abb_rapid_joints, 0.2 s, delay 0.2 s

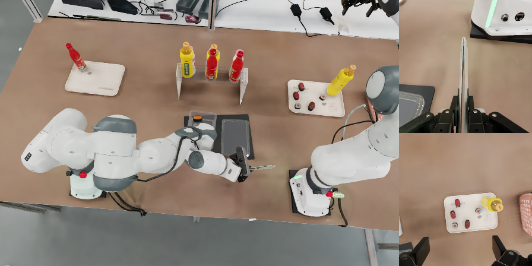R joints -1 2 -2 -86 -3 89 2, 567 -566 498, 4 -6 -100, -8 -100 5, 88. L joints -117 51 33 -114 19 204 -45, 33 -226 63, 14 -70 -70, -98 -20 0, 17. Camera -303 -1 1181, 41 2 -91, 7 -100 2
T_ROB_R: MoveAbsJ [-1.2,1.9,-2.3,-86.0,-3.0,89.4,2.1], vmax, fine, tool0;
T_ROB_R: g_MoveTo 87.6;
T_ROB_L: MoveAbsJ [-117.1,50.8,33.2,-113.8,18.8,203.8,-45.0], vmax, fine, tool0;
T_ROB_L: g_MoveTo 16.8;

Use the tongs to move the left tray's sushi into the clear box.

T_ROB_L: MoveAbsJ [-116.9,50.2,33.1,-114.4,19.2,203.8,-45.1], vmax, fine, tool0;
T_ROB_L: g_MoveTo 0.4;
